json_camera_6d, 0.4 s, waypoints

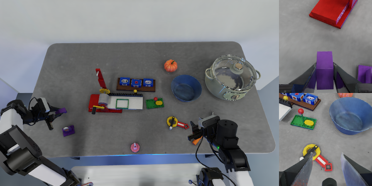R 254 128 764, -27 -33 90, 93 -32 16, 40. L -412 97 879, 52 -5 85, 50 83 -25, 23. Camera 914, 0 -47 -88
{"right": {"position": [0.254, 0.128, 0.764], "rotation": [-0.239, -0.886, -0.397, 0.932, -0.324, 0.163], "gripper": 0.040}, "left": {"position": [-0.412, 0.097, 0.879], "rotation": [0.694, -0.557, -0.457, 0.500, 0.829, -0.251], "gripper": 0.023}}

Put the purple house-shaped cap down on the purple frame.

{"right": {"position": [0.254, 0.128, 0.764], "rotation": [-0.240, -0.885, -0.399, 0.932, -0.325, 0.163], "gripper": 0.041}, "left": {"position": [-0.416, 0.131, 0.854], "rotation": [0.714, -0.470, -0.519, 0.394, 0.883, -0.257], "gripper": 0.000}}
